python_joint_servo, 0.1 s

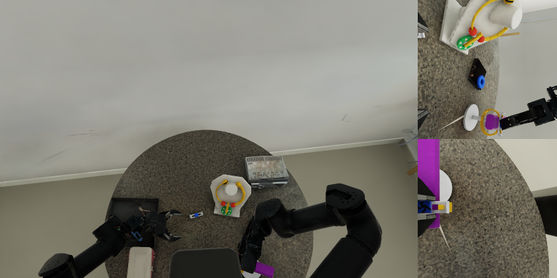R joints -96 -48 144 -124 1 -5 44, 179 -163 147, -40 15 -91, 36 93 0, 16. L joints -23 48 -68 -79 32 -24 -45, 329 86 114, 0 -94 -34, -100 0 0, 87. Camera 48 -6 1388, 48 -3 -88, -4 -100 1
right.servo_j([-1.683, -0.837, 2.520, -2.171, 0.019, -0.086, 0.775])
right.gripper.move(0.016)
left.servo_j([-0.397, 0.843, -1.178, -1.382, 0.554, -0.418, -0.790])
left.gripper.move(0.087)

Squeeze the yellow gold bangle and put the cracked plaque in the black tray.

right.servo_j([-1.669, -0.781, 2.472, -2.159, -0.034, -0.055, 0.779])
right.gripper.move(0.000)
